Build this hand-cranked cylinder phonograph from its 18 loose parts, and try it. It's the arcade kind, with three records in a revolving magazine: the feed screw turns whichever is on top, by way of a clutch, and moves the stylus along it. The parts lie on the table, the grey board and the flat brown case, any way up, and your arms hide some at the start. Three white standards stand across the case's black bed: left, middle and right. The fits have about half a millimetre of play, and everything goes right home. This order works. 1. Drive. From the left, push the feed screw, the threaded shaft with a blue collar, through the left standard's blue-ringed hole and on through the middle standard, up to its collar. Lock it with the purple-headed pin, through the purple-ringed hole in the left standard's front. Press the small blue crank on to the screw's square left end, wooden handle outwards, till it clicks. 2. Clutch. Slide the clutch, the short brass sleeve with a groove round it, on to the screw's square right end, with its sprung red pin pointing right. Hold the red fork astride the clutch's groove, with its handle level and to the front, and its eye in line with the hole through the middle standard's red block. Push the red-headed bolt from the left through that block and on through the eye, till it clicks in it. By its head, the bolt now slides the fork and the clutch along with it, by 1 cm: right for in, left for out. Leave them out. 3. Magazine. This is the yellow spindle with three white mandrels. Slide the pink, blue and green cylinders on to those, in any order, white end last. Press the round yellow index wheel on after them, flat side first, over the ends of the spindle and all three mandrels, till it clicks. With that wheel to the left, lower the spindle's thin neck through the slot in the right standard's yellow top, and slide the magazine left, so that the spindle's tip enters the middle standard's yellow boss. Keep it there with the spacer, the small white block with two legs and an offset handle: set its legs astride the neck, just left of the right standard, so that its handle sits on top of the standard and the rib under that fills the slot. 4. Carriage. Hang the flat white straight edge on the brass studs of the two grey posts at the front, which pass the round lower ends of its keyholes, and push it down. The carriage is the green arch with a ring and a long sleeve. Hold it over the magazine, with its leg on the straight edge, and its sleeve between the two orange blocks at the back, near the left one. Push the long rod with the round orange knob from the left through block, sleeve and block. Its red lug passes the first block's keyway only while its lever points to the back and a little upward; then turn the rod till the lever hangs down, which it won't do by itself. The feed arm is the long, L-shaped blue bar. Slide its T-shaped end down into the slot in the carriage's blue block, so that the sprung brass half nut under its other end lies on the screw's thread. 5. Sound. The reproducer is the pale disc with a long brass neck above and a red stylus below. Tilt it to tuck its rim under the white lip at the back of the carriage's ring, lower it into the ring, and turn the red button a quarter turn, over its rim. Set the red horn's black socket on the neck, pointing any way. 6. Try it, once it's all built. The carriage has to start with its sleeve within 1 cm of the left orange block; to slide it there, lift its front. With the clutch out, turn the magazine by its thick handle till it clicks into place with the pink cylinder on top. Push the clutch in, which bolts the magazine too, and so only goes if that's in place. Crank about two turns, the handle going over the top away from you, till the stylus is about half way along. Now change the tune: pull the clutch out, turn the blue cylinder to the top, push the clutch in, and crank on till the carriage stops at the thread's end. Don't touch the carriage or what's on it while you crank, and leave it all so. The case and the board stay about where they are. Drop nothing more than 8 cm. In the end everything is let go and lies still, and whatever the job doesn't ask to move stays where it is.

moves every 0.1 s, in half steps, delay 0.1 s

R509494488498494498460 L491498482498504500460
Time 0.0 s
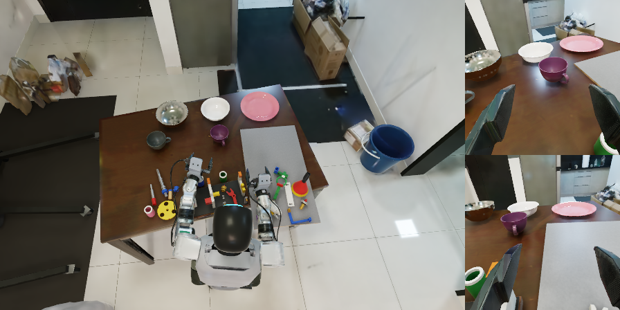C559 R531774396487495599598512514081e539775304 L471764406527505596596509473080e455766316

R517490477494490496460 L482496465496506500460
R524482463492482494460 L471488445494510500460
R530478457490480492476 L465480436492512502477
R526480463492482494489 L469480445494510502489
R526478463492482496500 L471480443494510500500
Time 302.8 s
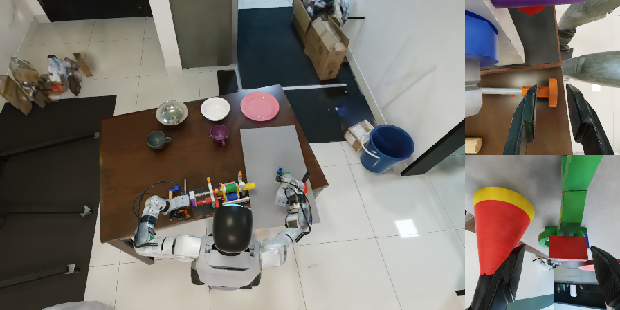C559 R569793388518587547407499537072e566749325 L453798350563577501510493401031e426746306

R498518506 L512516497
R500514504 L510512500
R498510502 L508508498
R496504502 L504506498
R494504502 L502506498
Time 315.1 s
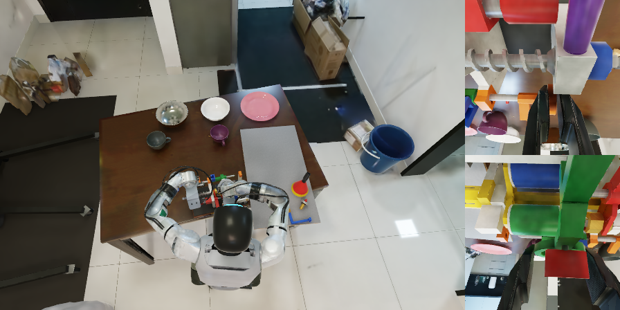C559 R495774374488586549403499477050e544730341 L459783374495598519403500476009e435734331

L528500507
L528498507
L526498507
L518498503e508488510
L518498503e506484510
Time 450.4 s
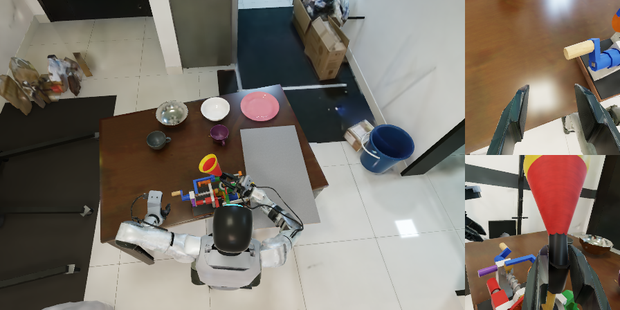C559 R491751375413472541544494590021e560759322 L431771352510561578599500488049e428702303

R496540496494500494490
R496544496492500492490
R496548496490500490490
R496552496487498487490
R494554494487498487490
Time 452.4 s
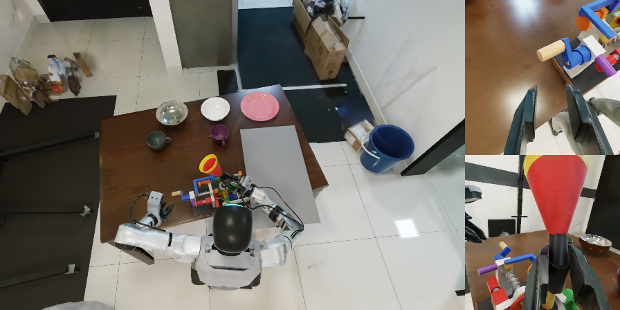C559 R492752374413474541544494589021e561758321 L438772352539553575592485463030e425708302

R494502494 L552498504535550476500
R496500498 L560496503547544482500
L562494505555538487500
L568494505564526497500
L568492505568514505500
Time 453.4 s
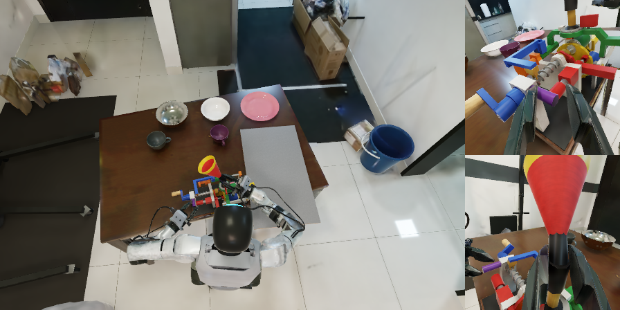C559 R491752373412477541544495590021e562758321 L466775353561501579577525441030e423742298

L552490508528470535500
L542494502515476527500
L538496498507482522500
L518494501505486512500
L510492500502494504500
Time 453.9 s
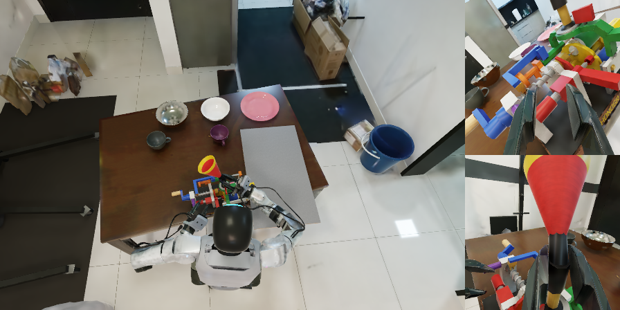C559 R491752373412477541543495590021e562758321 L474775354544501590578549461030e425746293

L508492498
L508492498
L506492498
L506492498
L506492498
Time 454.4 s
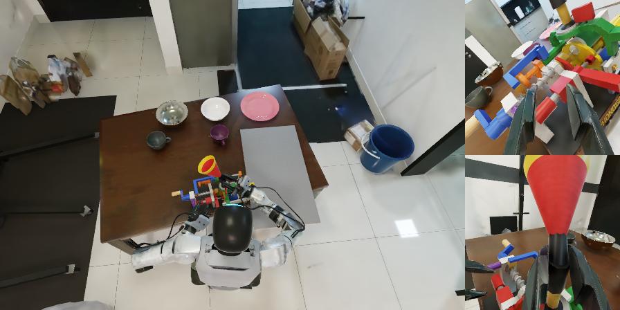C559 R491752373412477541543495590021e562758321 L475775354542502591578551463030e426747293

L504494498
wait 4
R502500500
R502500502
R502502502
R502502502
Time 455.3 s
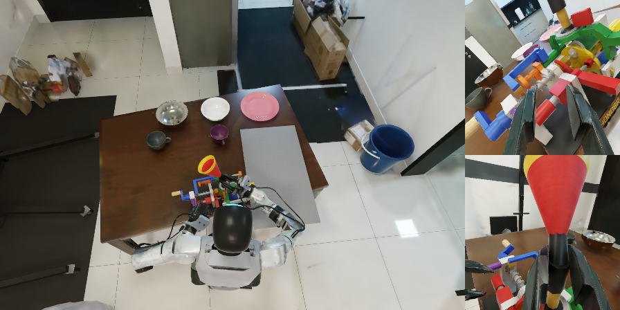C559 R491752374412477541544495590021e562758321 L475774354542501591578551463030e426747293

R502502502
R502504500
R502504500
R500504500
R500508500
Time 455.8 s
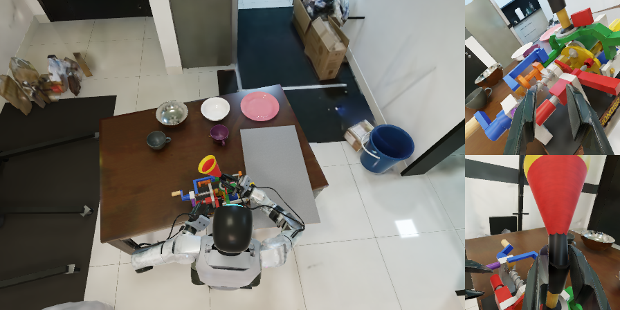C559 R491752374412476541544495590021e561758321 L475774354542501591578551463030e426747293

R500510498
R500510498
R500514498
R500512498
R500512498
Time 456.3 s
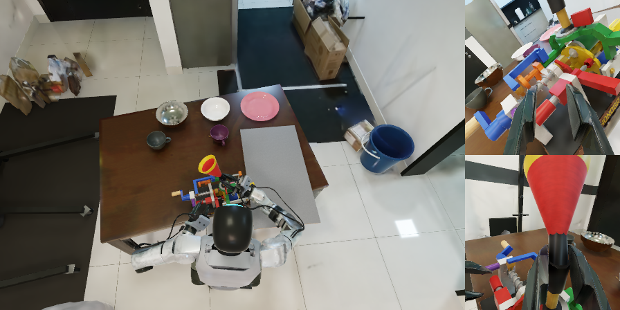C559 R491752374412475541544495590021e561758321 L475774354542501591578551463030e426747293

R500512498
R500512498
R500512498
R500510500
R500508500
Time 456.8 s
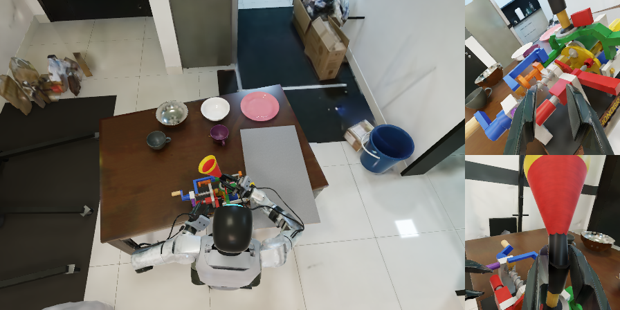C559 R491753374412475541544495590021e561758321 L475774354542501591578551463030e426747293

R500504500
R500494500
R500494500
R500494500
R500494500
R500496500
R500496500
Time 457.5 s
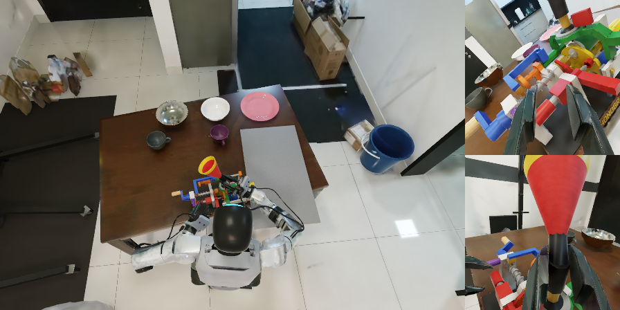C559 R491754374412477542544495590021e561759321 L475774354542501591578551463030e426747293

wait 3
R500500500
R500504500
R500508500
R502512502
R502516502
R500518500
R500520500
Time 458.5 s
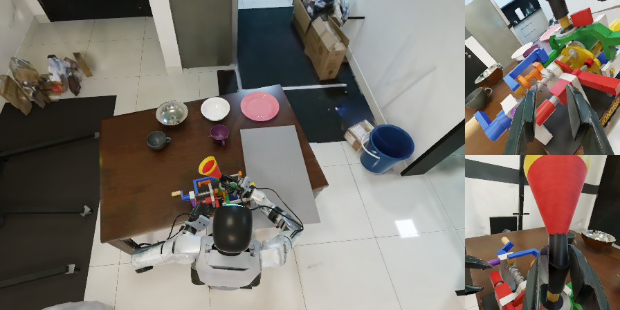C559 R491755374412476541543494590021e560759321 L475774354542501591578551463030e426747293

R500522500496502496490
R502524500494502494490
R500526500492500492490
R500522498494500494490
R500518498494500496490
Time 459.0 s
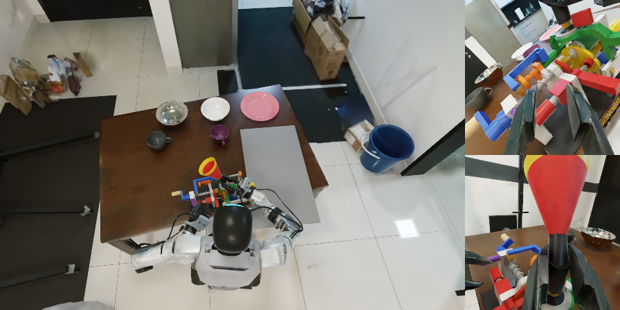C559 R491757374412477542544495590021e560760321 L475774354542501591578551463030e426747293

R500518498496500496490
R500518498494500496490
R500518498494500496490
R500518498494500496490
R500518498496500496490
R500516498
R500510500
R500502500498498500490
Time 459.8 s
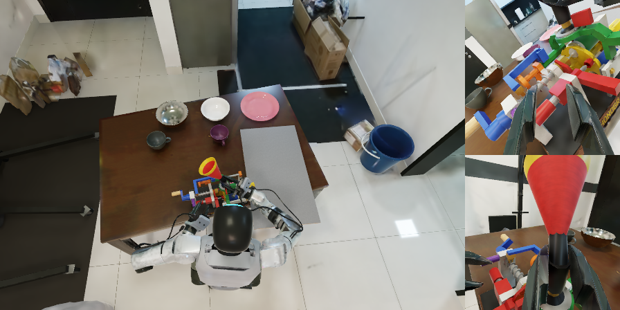C559 R491757374412477542544495590021e560760320 L475774354542501591578551463030e426747293

R500504500498498500518
R500504500500500500518
R502500502500500500512
R500490502
R500490500
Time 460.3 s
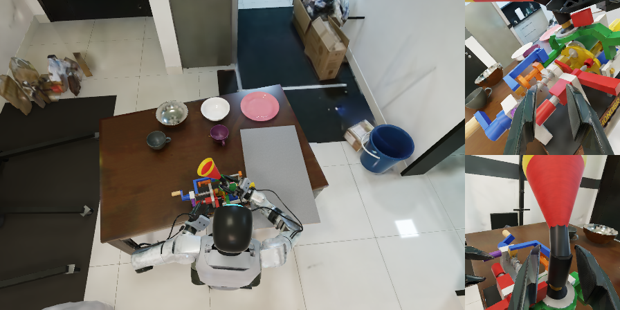C559 R491759373411479542543496590037e560760320 L475774354542501591578551463030e426747293

R500488502
R500490502
R500490500
R502492500
R500494500
R500496502
hold
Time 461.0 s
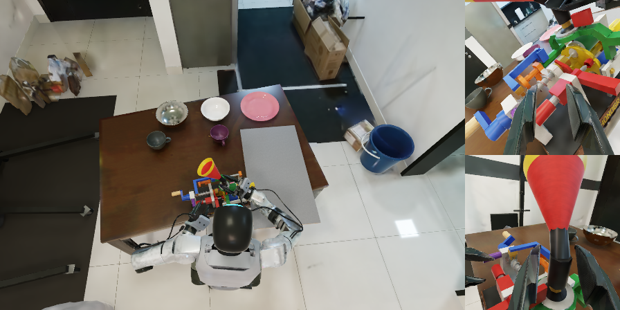C559 R491758373411478541543495590037e560760320 L475774354542501591578551463030e426747293

hold
hold
hold
R518504493
R535508484
R549518482499496486512
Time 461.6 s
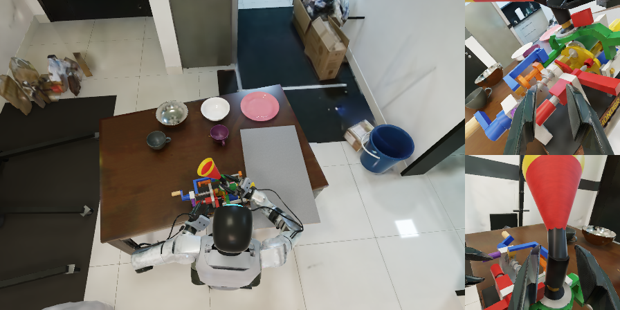C559 R493758373412478542544495590037e561759320 L475774354542501591578551463030e426747293

R553524484499492474512
R548534496500488454507
R540536502499484442500
R536544508497484434500
R540554508495484430500
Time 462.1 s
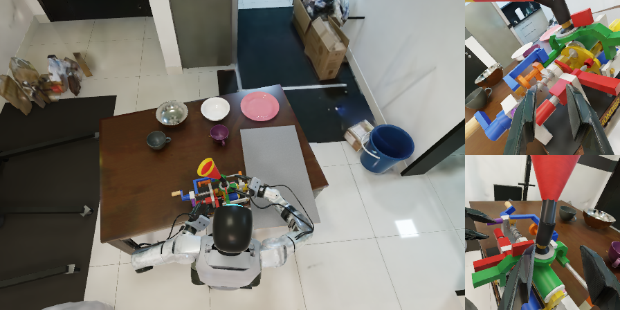C559 R504762373406503535534482592049e569751319 L475774354542501591578551463030e426747293

R542556508495484428500
R551556512497486426500
R555558514497488426500
R557558515497488426500
R559556517497488426500
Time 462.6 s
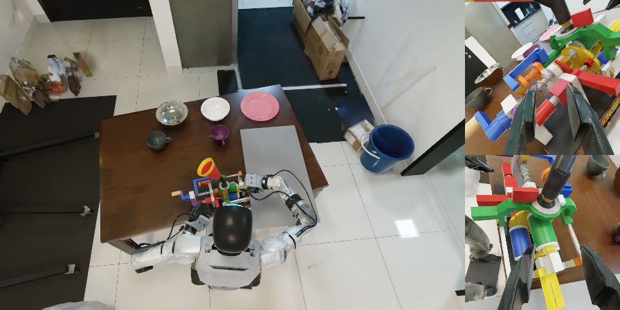C559 R512771375417551522507470595049e570739324 L475774354542501591578551463030e426747293

R559552517499488426500
R559548515499492434500
R555542516499494440500
R545532512500496454500
R541524512500498462500
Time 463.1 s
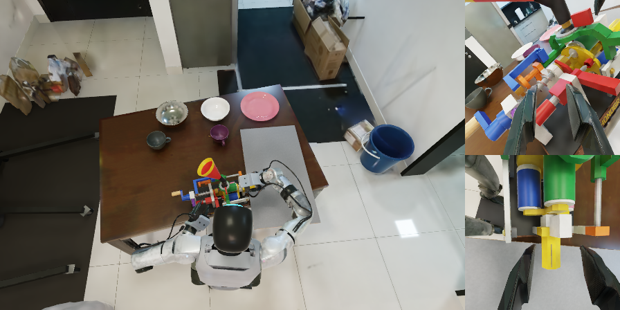C559 R521779377447584514482473594049e566733330 L475774354542501591578551463030e426747293

R530516509501500476500
R518508509501502488500
R514502507502504494500
R510500508
R510500508e500508500
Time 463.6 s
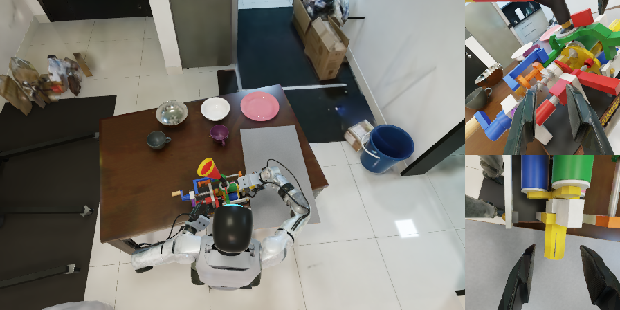C559 R524782378457589513477475594049e564732331 L475774354542501591578551463030e426747293

R510500508
R506498506
R504500502
hold
hold
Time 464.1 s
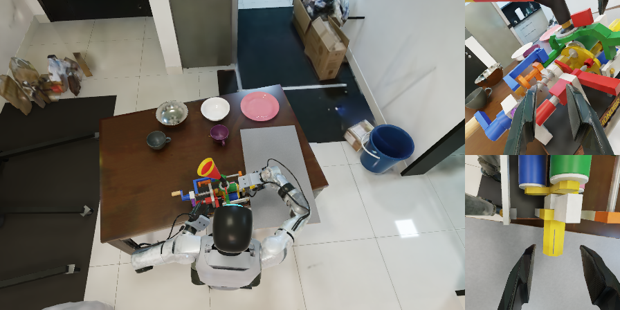C559 R525782378459590514478475594049e564733331 L475774354542501591578551463030e426747293

hold
hold
hold
hold
hold
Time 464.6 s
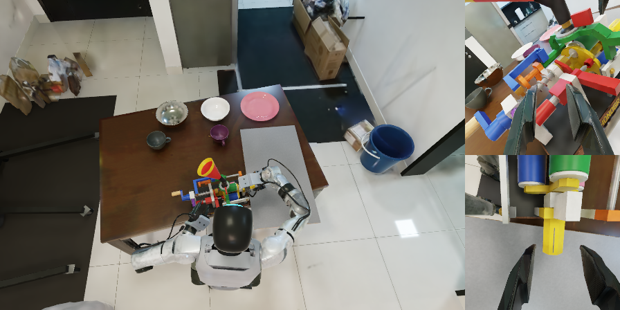C559 R525782379459590515478475594049e564734331 L475774354542501591578551463030e426747293

R498514502
R494528504
R490534506
R490532504
R492528504
R494522502
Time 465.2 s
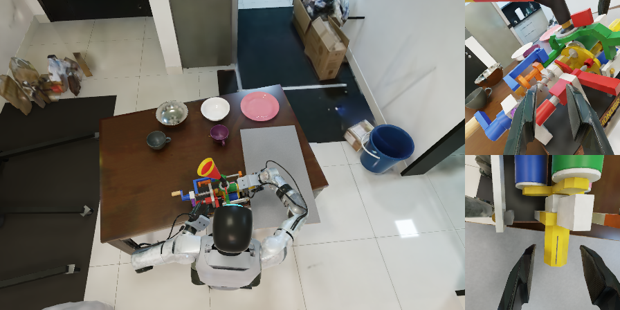C559 R524787379459590514479475594049e563736332 L475774354542501591578551463030e426747293

R494520502
R494518502
R494518502
R494518500
R494514500
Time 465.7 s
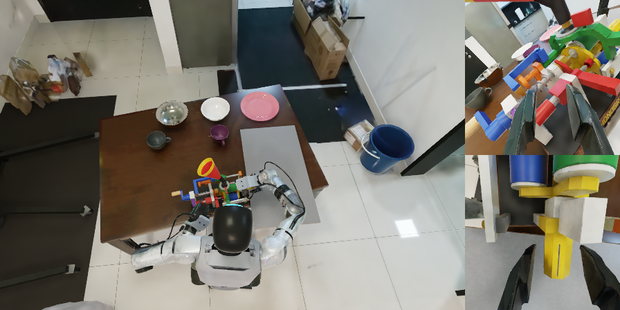C559 R523791380459590515479475594049e561738333 L475774354542501591578551463030e426747293

R496508498
R498504498
R498504498
R498504498
R498504498
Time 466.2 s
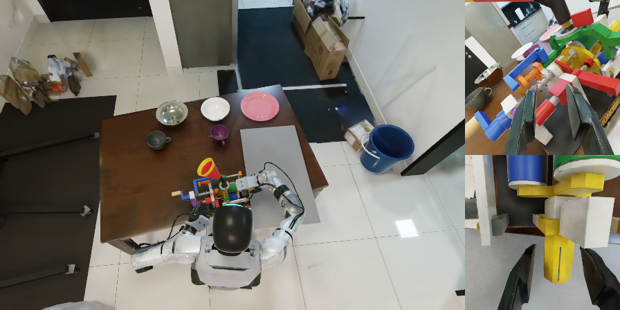C559 R523792380459590515479475594049e560739333 L475774354542501591578551463030e426747293

R498502498
hold
R498500500500500502466
R498500500500500502466
R498500500500500502479
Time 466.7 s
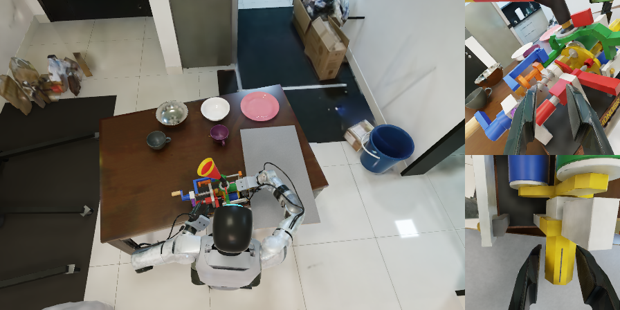C559 R523793380459590515478475594032e560739333 L475774354542501591578551463030e426747293

R500500500500500500489
R500500500500500500489
R500500500500500500489
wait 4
R500500502506500502490
R500500502510500504490
R498498502518500505490
R498498504524500505490
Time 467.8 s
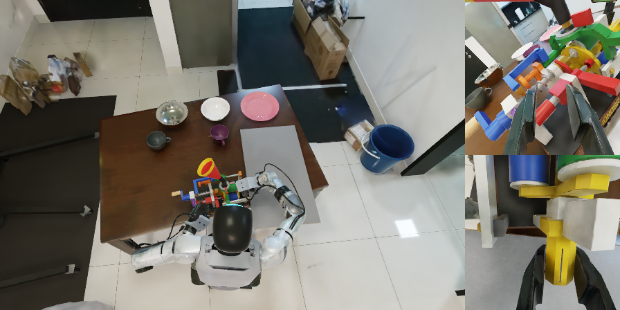C559 R523793380457589518479471593027e562739332 L475774354542501591578551463030e426747293

R496496504532500507490
R496496506536500508490
R496496506541500510490
R496494506542500510490
R496494506544500510490
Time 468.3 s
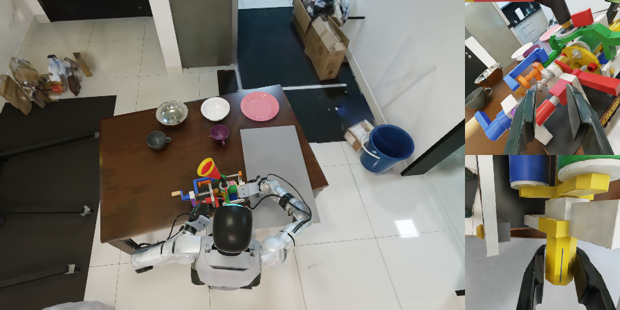C559 R522792381452578539481447583027e568741326 L475774354542501591578551463030e426747293

R496494506544500510490
R496492504544500510490
R496494504542500510490
R496492504542500510490
R498492504544500510490
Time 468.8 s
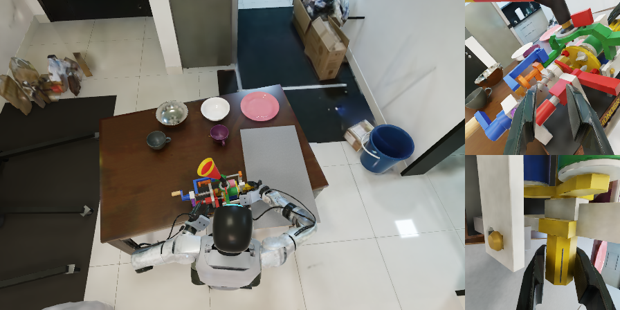C559 R522791382447558562487422561027e571745320 L475774354542501591578550463030e426747293

R498492504544500510490
R498492504544500510490
R498492504544500510490
R498492502544500510490
R498492502542500510490
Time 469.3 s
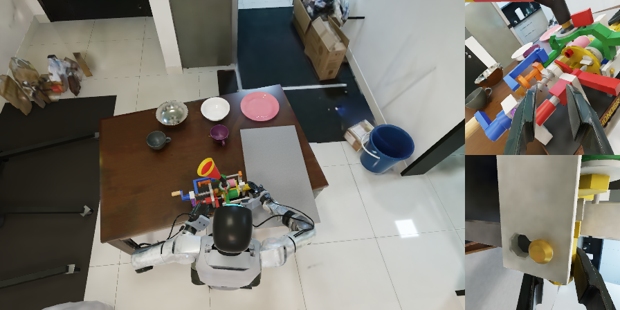C559 R522790383443530577494406532027e571750317 L475774354542501591578550463030e426747293

R498492502540500508490
R498494502534500508490
R498494500528500507490
R498496500520500505490
R498496500516500503490
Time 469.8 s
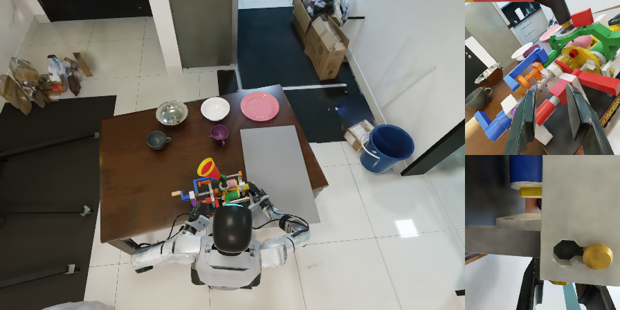C559 R522789383442505582500400506027e567756316 L475774354542501591578550463030e426747293

R498498500510500502490
hold
hold
hold
hold
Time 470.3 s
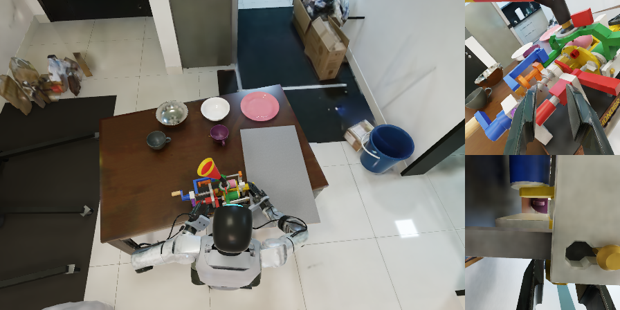C559 R522789383443500582502400501027e566758316 L475774354542501591578550463030e426747293

R498500500500500500517
R500500500500500500517
R500500500500500500512
hold
R500500500494498498500
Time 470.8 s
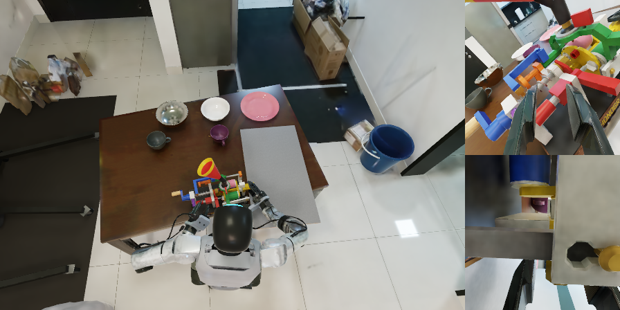C559 R522789383443500582502400501043e566757316 L475774354542501591578550463030e426747293

R500502500490498498500
R498504498480498497500
R498506496474500495500
R498504496466500494500
R496504498462500494500
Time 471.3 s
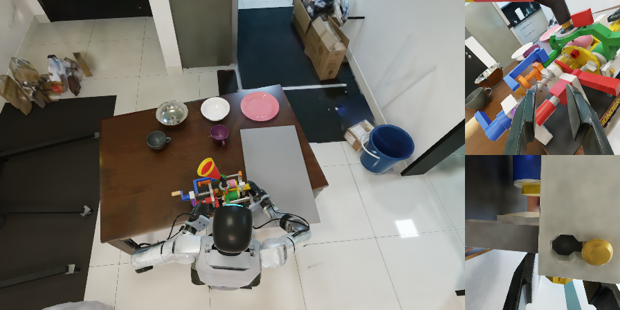C559 R522790383442511581498401512043e568755317 L475774354542501591578550463030e426747293

R496504498458500492500
R498506496456500492500
R498506496456502492500
R498506494456502492500
R500504496456502492500
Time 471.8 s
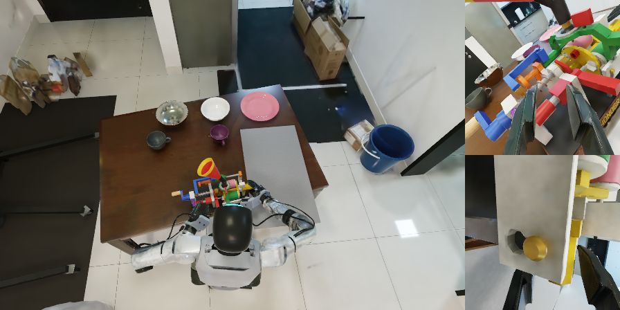C559 R522791383445540573490410542043e571748318 L475774354542501591578550463030e426747293

R502504496458502492500
R502502496464502494500
R502502496470502495500
R502500496478500497500
R502500500482500499500
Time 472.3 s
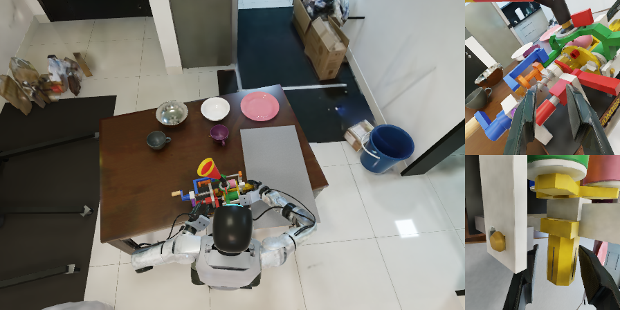C559 R522792382448562559485426565043e571744321 L475774354542501591578550463030e426747293

R502498502490502500500
R500496502
R500494502
R498494502
R498494502
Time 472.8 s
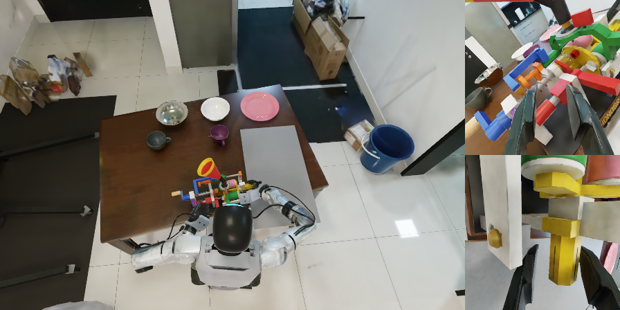C559 R522793381449566555484430569043e571744322 L475774354542501591578550464030e426747293

R500496502
R500496502
hold
R500498500500500500472
R500498500500500500472
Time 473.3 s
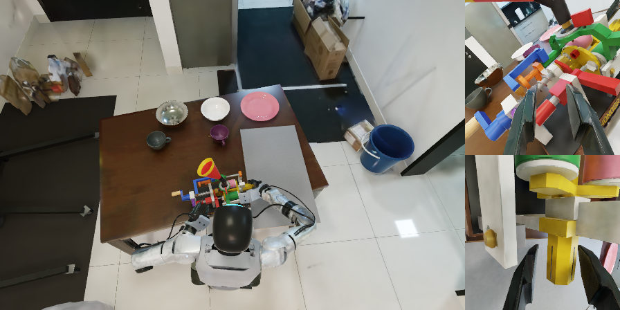C559 R522792382449566555485430570037e571743322 L475774354542501591578550464030e426747293

R500500500500498500484
R500500500500498500490
R500500500500500500490
R500500500500500498490
hold
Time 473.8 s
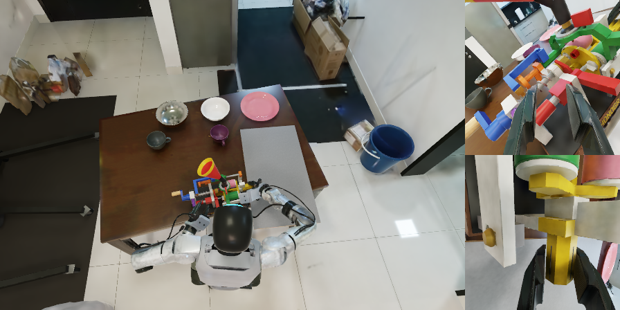C559 R522792382449566555485430570027e571743322 L475774354542501591578550464030e426747293

hold
hold
hold
R500500500506500502490
R498498500510500504490
R498496502520500505490
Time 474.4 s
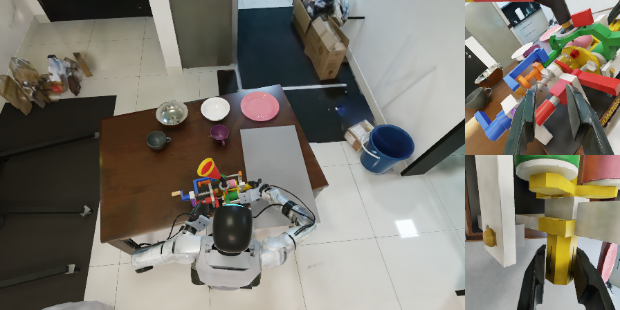C559 R522792382449566555485430569027e571743322 L475774354542501591578550464030e426747293

R498496502526500507490
R496494502534500508490
R498494502539500510490
R498494502542500510490
R498492502543498512490
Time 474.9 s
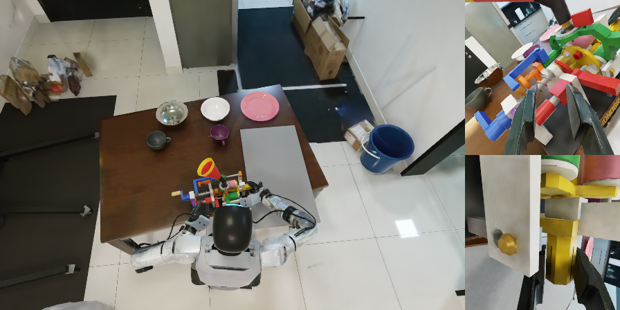C559 R522791382446549569489415552027e572747319 L475774354542501591578550464030e426747293

R498492502545498512490
R498492502545500512490
R498492500542500510490
R500494500542500510490
R498494500536500508490
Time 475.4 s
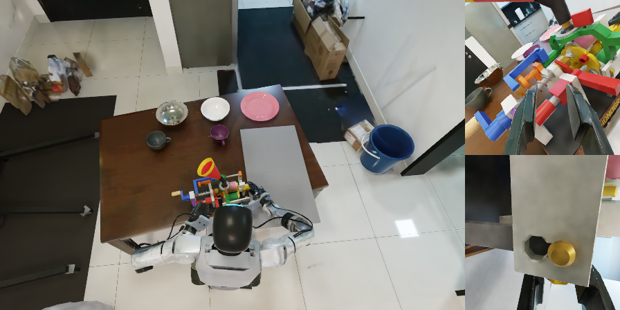C559 R522790383443520580497403522027e570753316 L475774354542501591578550464030e426747293

R500494500532500507490
R500496498522500505490
R500498498518498503490
R498498498510498504490
hold
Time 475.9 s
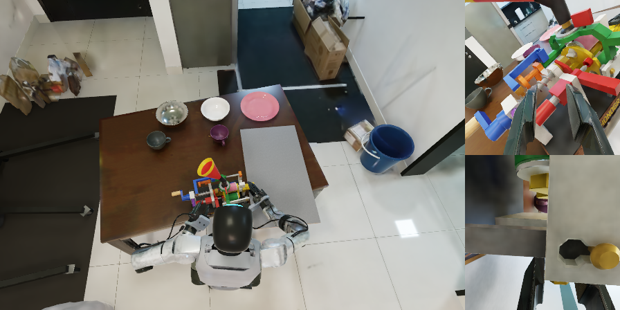C559 R522789383442503582501400504027e567757316 L475774354542501591578550464030e426747293

hold
hold
R500500500
R500500500500500500490
R500502500498500500518
